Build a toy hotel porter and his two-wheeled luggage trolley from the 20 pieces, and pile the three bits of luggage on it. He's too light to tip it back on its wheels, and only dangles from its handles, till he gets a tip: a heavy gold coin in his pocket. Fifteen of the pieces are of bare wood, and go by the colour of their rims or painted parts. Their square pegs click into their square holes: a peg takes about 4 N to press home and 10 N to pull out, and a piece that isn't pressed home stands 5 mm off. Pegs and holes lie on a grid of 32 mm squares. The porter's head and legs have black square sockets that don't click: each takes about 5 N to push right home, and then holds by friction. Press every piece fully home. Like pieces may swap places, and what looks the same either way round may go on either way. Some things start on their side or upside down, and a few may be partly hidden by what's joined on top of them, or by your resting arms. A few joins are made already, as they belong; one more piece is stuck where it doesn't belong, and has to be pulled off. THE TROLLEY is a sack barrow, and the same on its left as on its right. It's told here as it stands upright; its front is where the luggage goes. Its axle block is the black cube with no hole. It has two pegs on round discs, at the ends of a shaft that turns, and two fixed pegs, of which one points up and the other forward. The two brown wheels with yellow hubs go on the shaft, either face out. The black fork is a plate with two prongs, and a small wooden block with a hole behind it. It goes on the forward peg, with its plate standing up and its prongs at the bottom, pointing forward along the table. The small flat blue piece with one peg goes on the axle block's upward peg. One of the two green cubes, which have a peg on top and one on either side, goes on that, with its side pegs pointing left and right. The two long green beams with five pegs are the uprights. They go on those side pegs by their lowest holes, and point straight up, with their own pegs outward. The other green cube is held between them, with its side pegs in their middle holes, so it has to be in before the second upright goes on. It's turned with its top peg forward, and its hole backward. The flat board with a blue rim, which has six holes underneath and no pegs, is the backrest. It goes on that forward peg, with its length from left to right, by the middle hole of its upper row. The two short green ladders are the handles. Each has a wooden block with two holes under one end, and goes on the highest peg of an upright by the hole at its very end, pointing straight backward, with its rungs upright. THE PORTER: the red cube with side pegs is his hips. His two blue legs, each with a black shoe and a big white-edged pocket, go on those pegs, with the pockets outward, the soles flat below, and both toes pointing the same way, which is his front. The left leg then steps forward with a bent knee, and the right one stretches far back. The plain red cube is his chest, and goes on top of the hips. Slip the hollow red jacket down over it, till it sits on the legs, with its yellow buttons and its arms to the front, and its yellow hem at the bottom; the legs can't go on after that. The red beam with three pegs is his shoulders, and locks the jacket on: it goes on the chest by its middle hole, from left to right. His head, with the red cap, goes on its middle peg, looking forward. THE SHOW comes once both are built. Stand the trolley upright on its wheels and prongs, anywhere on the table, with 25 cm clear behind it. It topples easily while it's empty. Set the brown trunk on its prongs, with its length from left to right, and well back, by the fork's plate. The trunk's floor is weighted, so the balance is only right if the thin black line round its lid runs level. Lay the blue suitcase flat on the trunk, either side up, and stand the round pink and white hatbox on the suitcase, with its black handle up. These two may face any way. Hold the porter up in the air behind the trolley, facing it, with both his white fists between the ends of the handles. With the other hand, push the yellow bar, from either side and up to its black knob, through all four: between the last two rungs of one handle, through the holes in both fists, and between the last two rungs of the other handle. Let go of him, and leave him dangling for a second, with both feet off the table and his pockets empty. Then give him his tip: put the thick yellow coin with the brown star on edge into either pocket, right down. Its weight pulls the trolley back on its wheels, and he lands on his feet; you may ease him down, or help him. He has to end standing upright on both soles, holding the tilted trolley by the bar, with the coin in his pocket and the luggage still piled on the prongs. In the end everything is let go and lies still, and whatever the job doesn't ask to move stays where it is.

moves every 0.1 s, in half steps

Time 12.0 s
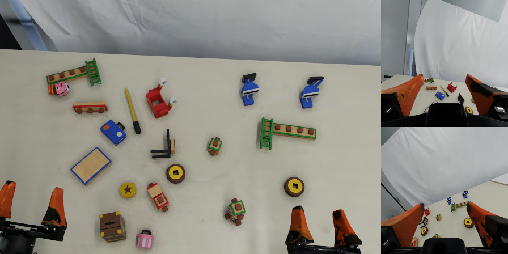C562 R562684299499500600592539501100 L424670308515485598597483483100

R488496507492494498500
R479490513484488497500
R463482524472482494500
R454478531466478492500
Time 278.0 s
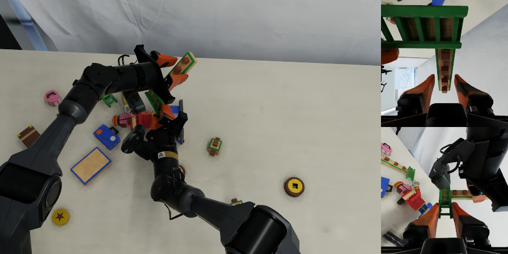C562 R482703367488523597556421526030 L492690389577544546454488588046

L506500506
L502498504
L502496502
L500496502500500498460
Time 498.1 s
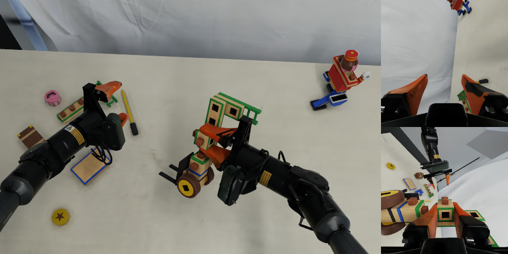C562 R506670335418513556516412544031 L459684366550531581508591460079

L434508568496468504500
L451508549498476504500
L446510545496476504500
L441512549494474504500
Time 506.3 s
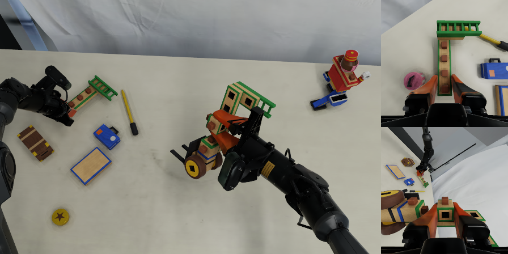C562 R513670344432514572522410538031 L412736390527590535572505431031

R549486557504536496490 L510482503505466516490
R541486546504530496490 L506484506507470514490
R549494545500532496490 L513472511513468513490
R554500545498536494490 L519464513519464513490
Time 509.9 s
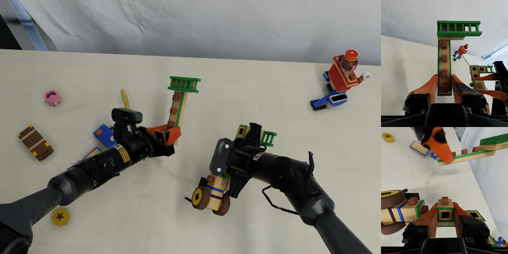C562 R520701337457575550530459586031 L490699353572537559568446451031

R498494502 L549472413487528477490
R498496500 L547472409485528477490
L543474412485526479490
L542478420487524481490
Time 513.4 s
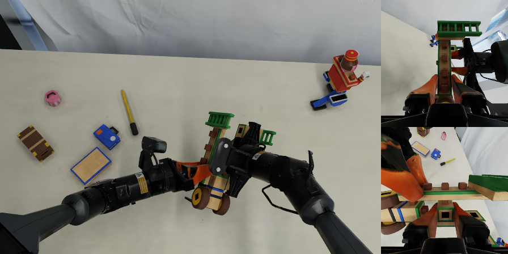C562 R520700337457575550529459587031 L508696329590528535543426448031

hold
hold
hold
hold
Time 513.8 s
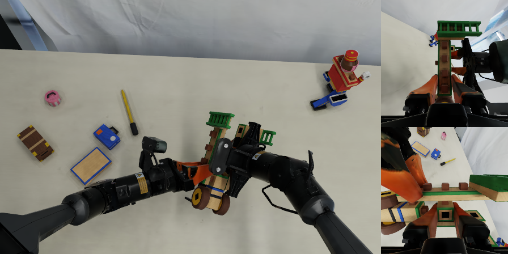C562 R520700337457575550529459587031 L508696329590527534542426448031

hold
L498504498
L498504498
L498506498
L500506498
L502504498
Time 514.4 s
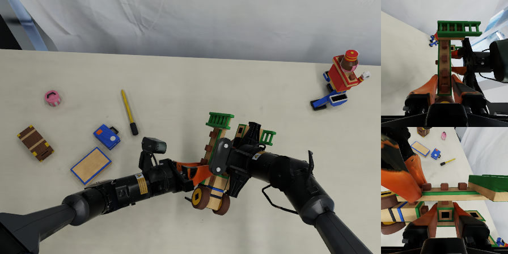C562 R520700337457575550529459587031 L508696329590527534542426448031

L504504498
L506506500
L506506500
L506506500
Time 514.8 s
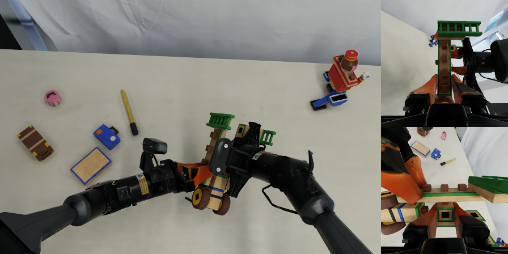C562 R520700337457575550528459587031 L509697328590526535542425448031

L504504500
L504504500
L504504498
L504504500
L502504500
hold
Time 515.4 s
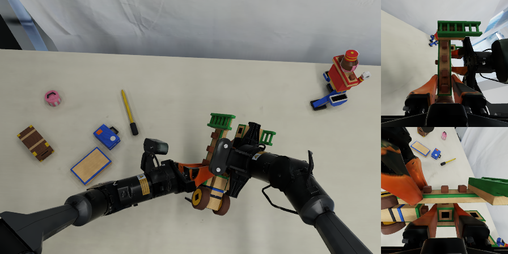C562 R520700337457575550528459587031 L509697328590526534542425448031

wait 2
L504502500
R500498502 L506504498500500504490
R492486504502502506490 L511512489500504506490
R484476509503504510490 L515518483500506506490
R472458509505504516490 L520538471499510510490
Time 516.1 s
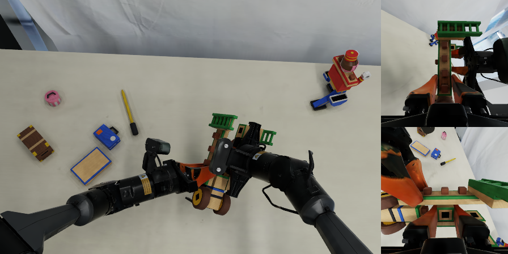C562 R520700337457575550528459587031 L510697328590527534542426448031

R460442510507504522490 L524554461497512516490
R458440510507504522490 L522552459495512516490
R460442508507504520490 L518550461495512514490
R460444508507504520490 L516550461495512514490
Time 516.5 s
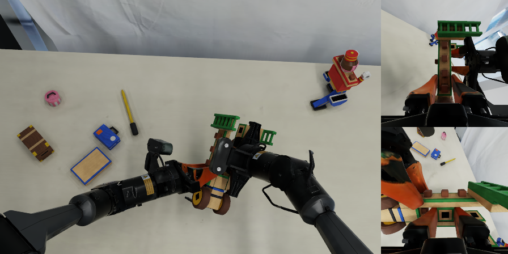C562 R520700338457575550529459587031 L511698328590528535543426448031

R462444508507504520490 L516548461495512512490
R462444510507504520490 L516548461495512512490
R470456508507504516490 L510534471497510510490
R478466507505502512490 L507524478496506506490
R484472507505502510490 L505518484498506504490
R486478507504502508490 L503512488498504504490
R490482507502502506490 L501508490498504502490
R492486504502502506490 L500506494498502502490
R494488504502502506490 L500504494
R496492504502502504490 L498502496498500500490
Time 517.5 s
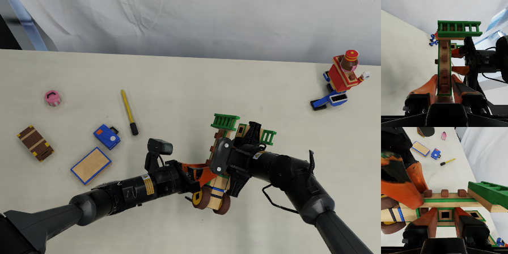C562 R520700338457575550528459587031 L511698329590528535543426448031

R500496502500500500490 L498500498
R502502498 L496498500
hold
hold
hold
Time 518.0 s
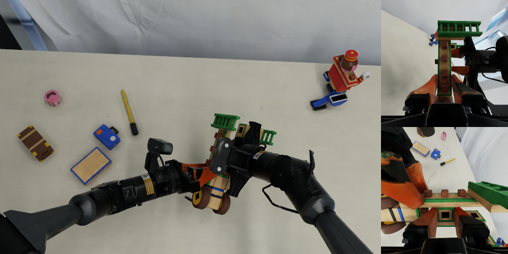C562 R520700338457575550529459587031 L511698329590528534543426448031

hold
hold
hold
hold
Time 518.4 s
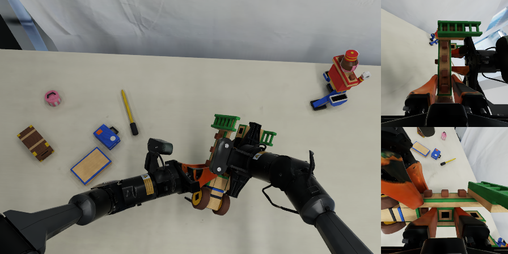C562 R520700337457575550529460587031 L511698328590528534543426448031

hold
hold
L498500500500498498516
L500500500500498498516
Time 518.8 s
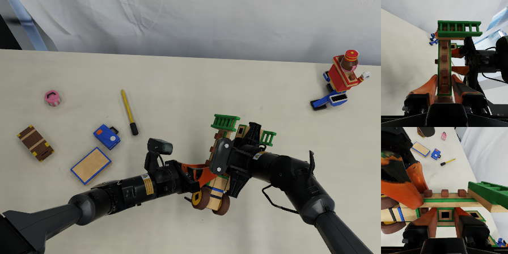C562 R520700337456575550529459587031 L511698328590529534543426448038

L498498500502498498513
hold
hold
hold
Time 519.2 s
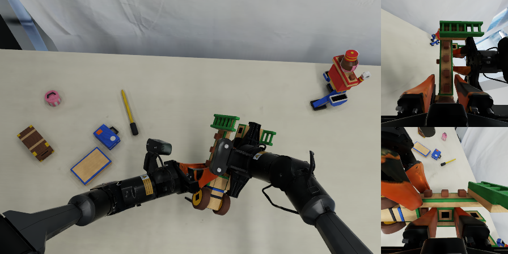C562 R520700337456575550528459587031 L510698329589528535544426448046

L502496498
hold
hold
hold
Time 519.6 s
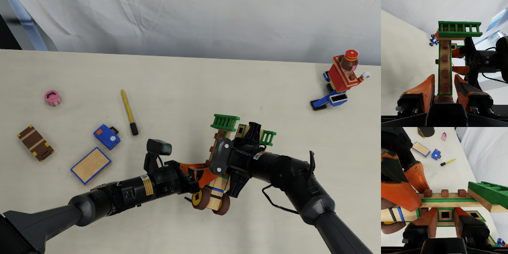C562 R520700337456575550528459587031 L510698328590528535543426448046

hold
L482496493
L463492488
L442492497506500504500
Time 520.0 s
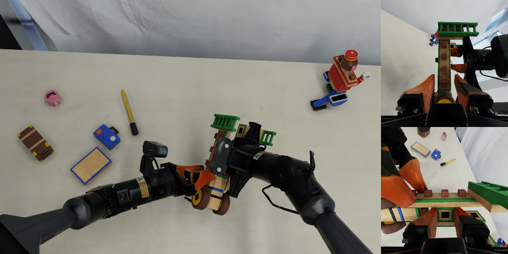C562 R520700337456575550529459587031 L507697327590527535543426448046

L425496516513498509500
L425500522515496511500
L430510534519496515500
L432516544523496517500
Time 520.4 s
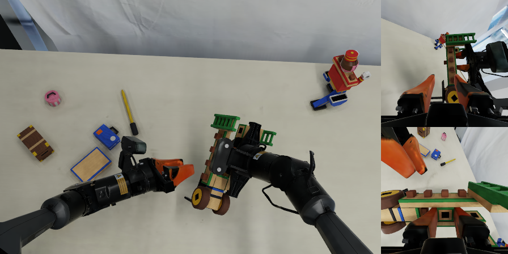C562 R520700337456575550529459587031 L495696331587529540548434443046

L431522552527494519500
L452518537519496515500
L452526533517496517536
L442534535515496519536
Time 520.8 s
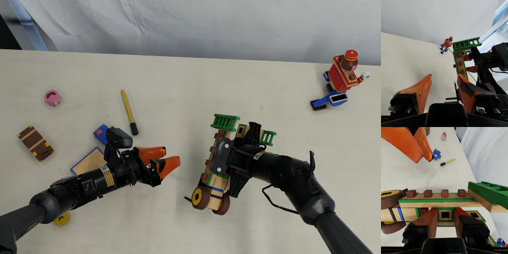C562 R520700337456575550529459587031 L486697337584530546555446436068

L430542542517496523522
L444538533513496519500
L443540527511498519500
L435544527511498519500
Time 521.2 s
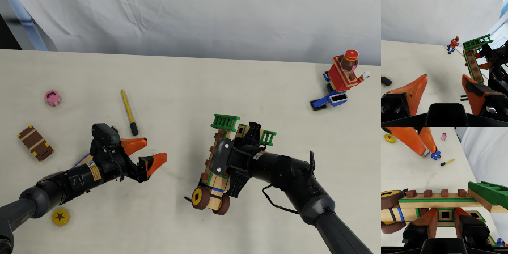C562 R520700337456575550529459587031 L477701343579533551561458433081

L425548530511496521500
L441542521509498518500
L439542515507498518500
L433546514507498520500
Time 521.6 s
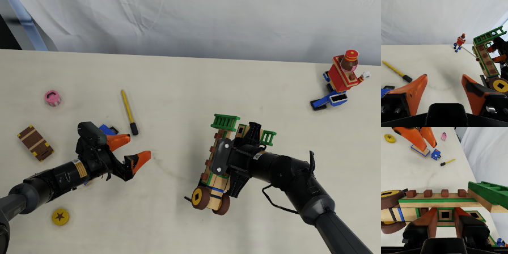C562 R520700337456575550529459587031 L466706347575537555566469432081

L423552514507498522500
L441544511505498518500
L438544505505500518500
L432546502505500518500
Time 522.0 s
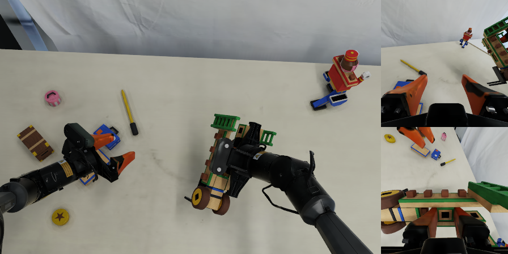C562 R520700337456575550529459587031 L455711349570541559570480431081

L420552498505500520500
L440544497503500516500
L439546491503500514500
L435548485501500514500
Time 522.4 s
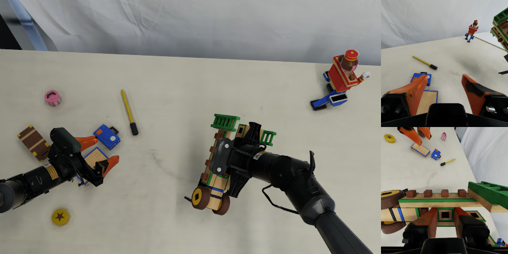C562 R520700337456575550529459587031 L444717349565544561572489431081

L425554482501500516500
L441544483501500514500
L445544475501502512500
L440548469501502512500
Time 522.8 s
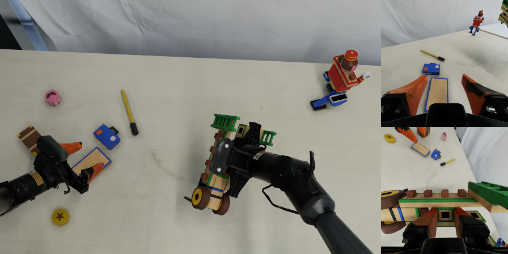C562 R520700337456575550529459587031 L434722346561548563573497431081

L436552463499502512500
L450544467498502508500
L462538466498504506500
L470536466
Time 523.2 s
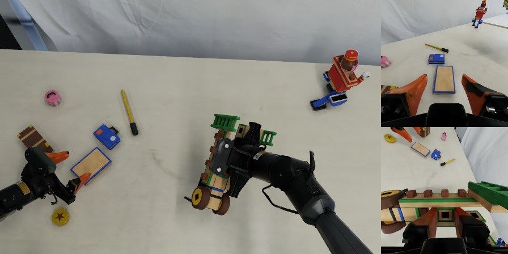C562 R520700337456575550529459587031 L425728342559550564572503431081

L474534465
L478530469496502500500
L483524473
L489522475
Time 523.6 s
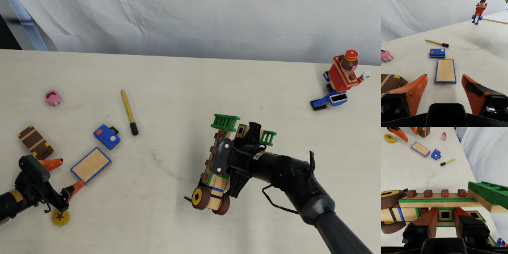C562 R520700337456575550529459587031 L421731338558551564572504431081

L491520478496502498500
L499522484
L505524490
L508526492
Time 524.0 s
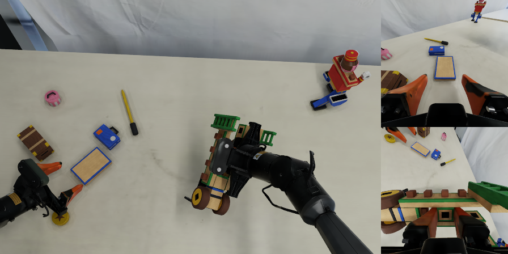C562 R520700337456575550529459587031 L420733337559551563571505430081

L506524494
L506518494
L506512494
L506510494
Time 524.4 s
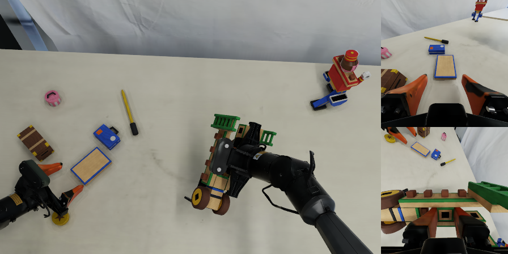C562 R520700337456575550529459587031 L420734337558551563571505430081

L504510494
L504510494
L504508496
L502504498
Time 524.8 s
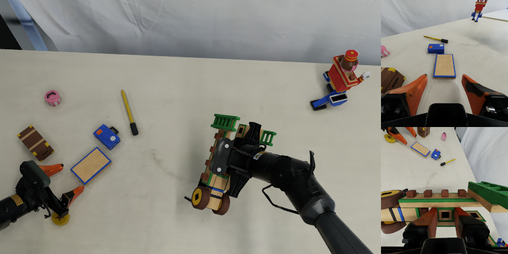C562 R520700337456575550529459587031 L421735337559551563571504430081

hold
hold
hold
L508506506
L515514513
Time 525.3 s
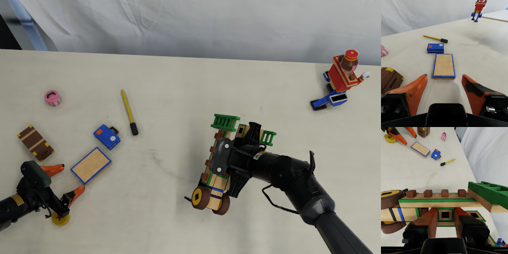C562 R520700337456575550529459587031 L422736337559551562571502430081

L517518519
L515516521
L513512521
L509508522
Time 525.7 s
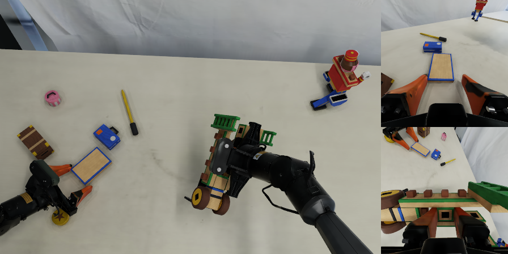C562 R520700337456575550529459587031 L425739338560552561571500430081

L501504518
L501502518
L501504518
L505504520
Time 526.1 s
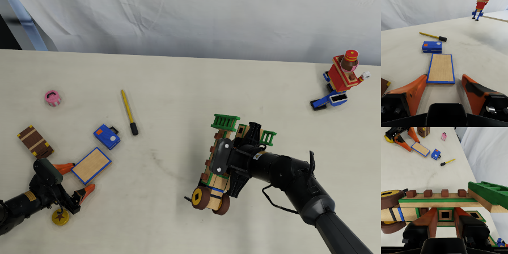C562 R520700337456575550529459587031 L427740340560552561572500430081

L501502518
L499500516
L497500514
L497498512
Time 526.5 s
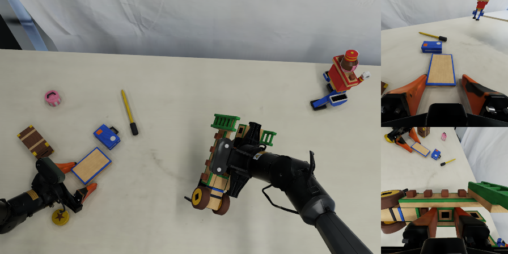C562 R520700337456575550529459587031 L427741341560552561572500430081

L497498512
L497496510504500502460
L495496510504500502460
L495496510504500504460
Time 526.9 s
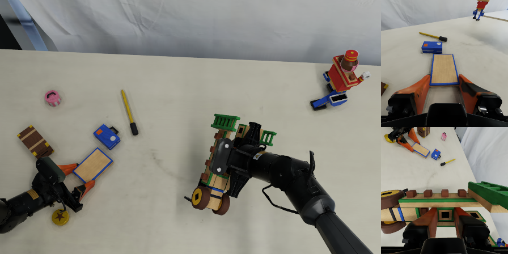C562 R520700337456575550529459587031 L427741341559552562572501430064

L496498508502500502460
L498498506502500502460
L498498504500500502460
hold
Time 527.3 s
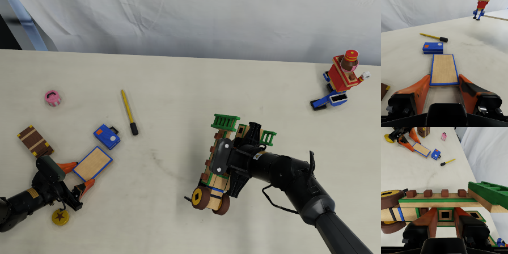C562 R520700337456575550529459587031 L427741342559552562572502430064

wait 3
R500502498494506504490 L496478498
R500502496489512511490 L494456496
R498504492483518515490 L479442481
R497506488481520519490 L466438464
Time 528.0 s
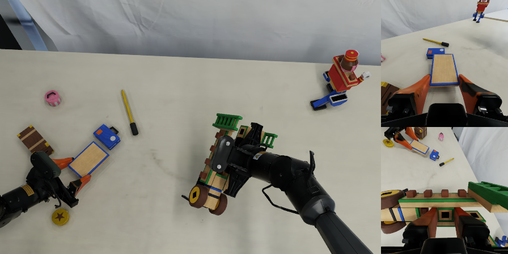C562 R520700337456575550536464586031 L425733342558551563572504430064

R497506486479522521490 L457444454496498500490
R497506484477522521490 L453454482500490504490
R497504484475524523490 L451462513503482510490
R497504486477522521490 L451470529505478512490
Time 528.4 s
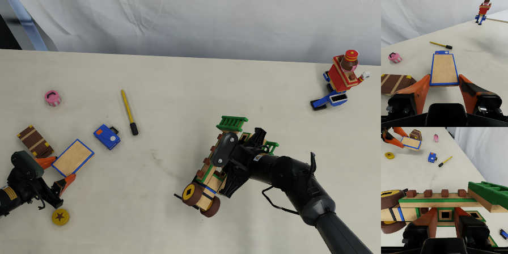C562 R520701335455576547549477584031 L417725340553552567575508434064

R497502486477522523490 L446466545507472514490
R497502486477522523490 L445462559511468511490
R497502486477522523490 L449462561511470511490
R495500484475522523490 L451456561510468507490
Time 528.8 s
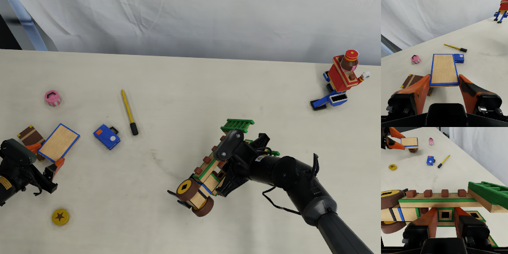C562 R519702334453576545561491579031 L409720349538552577583517447064

R495500484475524523490 L451452559510464505490
R495500484477522521490 L453452555510466503490
R495500484475524523490 L453448553510464501490
R495500484473524525490 L451442553512460497490
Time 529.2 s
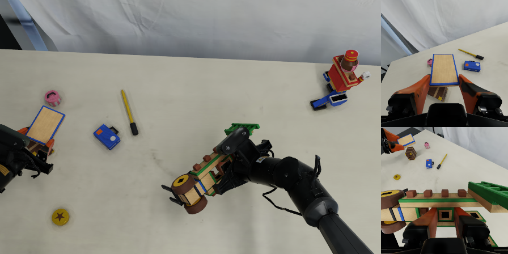C562 R519702332451575543571506570031 L402712358522548585591522464064

R495498486477520521490 L458450542510466497490
R493498484475522523490 L458446540510462491490
R493498484471526528490 L458440540507458488490
R493498482468530530490 L462440536507454480490
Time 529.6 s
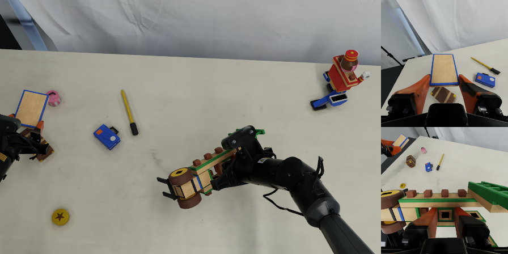C562 R518703331448575541578522558031 L396704365505544590597520484064

R491496482466532532490 L466442532507454476490
R491496480466530532490 L475454523502456470490
R491494480466530532490 L483462517500458466490
R489492483464530532490 L495472512498462462490
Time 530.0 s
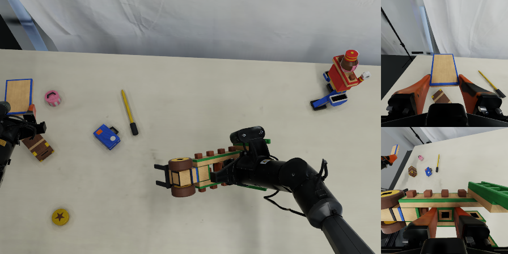C562 R517702329445574539583542538031 L393697369490544590600505508064

R489492483464530532490 L502480508496466460490
R489492483464530532490 L514488503494470458490
R489490483464530532490 L522494499492472456490
R487490483464528532490 L534500496490474454490
